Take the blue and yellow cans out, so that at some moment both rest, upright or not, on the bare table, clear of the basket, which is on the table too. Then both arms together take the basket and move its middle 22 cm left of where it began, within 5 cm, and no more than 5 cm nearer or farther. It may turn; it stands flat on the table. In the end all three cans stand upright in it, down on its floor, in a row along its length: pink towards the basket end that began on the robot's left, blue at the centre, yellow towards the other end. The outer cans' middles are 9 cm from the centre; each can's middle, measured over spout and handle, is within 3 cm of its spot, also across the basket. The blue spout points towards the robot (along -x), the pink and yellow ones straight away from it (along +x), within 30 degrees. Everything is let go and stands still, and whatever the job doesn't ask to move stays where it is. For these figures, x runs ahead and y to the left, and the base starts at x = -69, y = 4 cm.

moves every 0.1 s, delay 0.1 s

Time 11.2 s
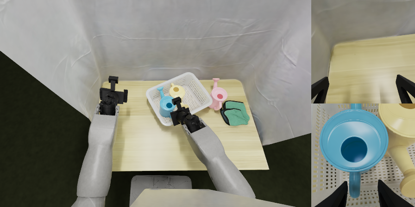C564 R526703340477576560592498538039e579648207 L445682363493562578599514497089e450649212 E500564

R497505499
R501503500500500500460
R502501501500500500460
R501501501500500500475
R501501500500500500486
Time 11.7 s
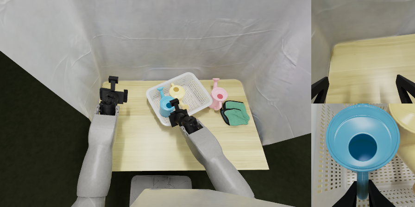C564 R524705339475577559592499540015e581648208 L445682363493562578599514497089e450649212 E500564

R501501500500500500486
R500501500500500500486
R500497500
R500494500e507499502
R501480499501500501490e510499499
R503465500503500501490
R500449497507499503490
R501442494510500504490
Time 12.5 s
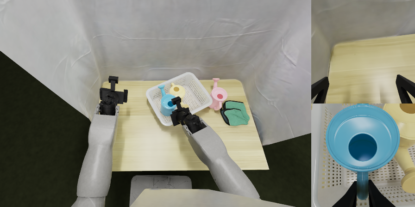C564 R525693339474574562592499540015e584648206 L445682363493562578599514497089e450649212 E500564

R502445491511500505490
R503455488510500505490
R503470490507500503490
R501479493505500502490e514496492
R499490497503500502490e510498498
